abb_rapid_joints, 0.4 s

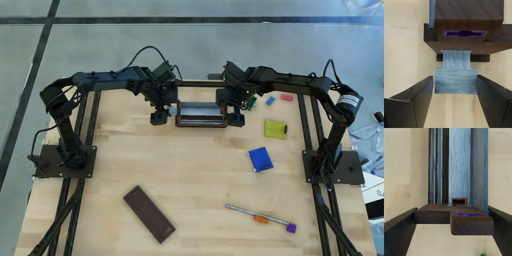R joints -31 106 75 -42 -9 -33, 194 -104 92, 2 33 -94, 100 2 3, 71. L joints 38 104 69 -37 12 35, 204 124 68, 0 -36 -93, -100 0 0, 44. Camera -311 15 1023, 42 1 -91, 2 -100 0
T_ROB_R: MoveAbsJ [-31.1,105.7,75.4,-42.0,-9.3,-32.8], vmax, fine, tool0;
T_ROB_R: g_MoveTo 70.7;
T_ROB_L: MoveAbsJ [37.6,104.4,68.7,-37.1,12.2,35.1], vmax, fine, tool0;
T_ROB_L: g_MoveTo 43.7;

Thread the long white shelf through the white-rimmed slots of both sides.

T_ROB_R: g_MoveTo 56.2;
T_ROB_L: MoveAbsJ [36.6,106.6,71.7,-37.6,12.3,33.9], vmax, fine, tool0;
T_ROB_L: g_MoveTo 30.2;
